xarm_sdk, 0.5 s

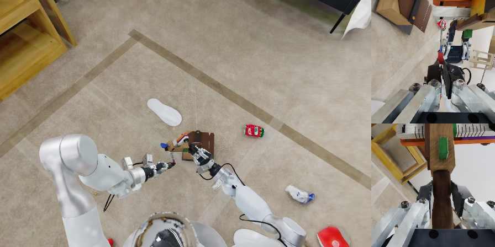R 510 -72 360, 63 72 29, 25 -53 81, 24. L 411 2 374, 41 -71 -57, 24 -52 82, 6. Camera 80 -30 1531, 43 -2 -90, -1 -100 2
right.set_servo_cartesian([510.1, -72.5, 360.0, 70.5, -31.0, 149.1])
right.set_gripper_position(210)
left.set_servo_cartesian([411.0, 1.7, 373.6, 124.8, -2.3, 28.0])
left.set_gripper_position(54)

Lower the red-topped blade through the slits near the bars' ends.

right.set_servo_cartesian([510.1, -72.5, 359.9, 70.6, -31.0, 149.1])
right.set_gripper_position(0)
left.set_servo_cartesian([415.1, 2.8, 372.9, 124.8, -2.5, 28.0])
left.set_gripper_position(0)
